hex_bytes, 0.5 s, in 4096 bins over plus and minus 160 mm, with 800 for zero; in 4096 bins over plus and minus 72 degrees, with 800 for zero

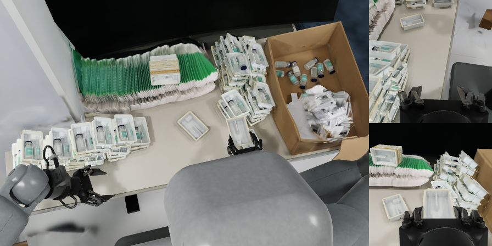R 171 1240 482, -16 49 86, 97 -7 22, 60. L -226 1243 323, 56 80 23, 39 0 -92, 74. Camera 1350, 0 92 39, 100 0 0

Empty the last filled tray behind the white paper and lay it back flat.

5CF6A58938227FD84F5A2800800800800800800299
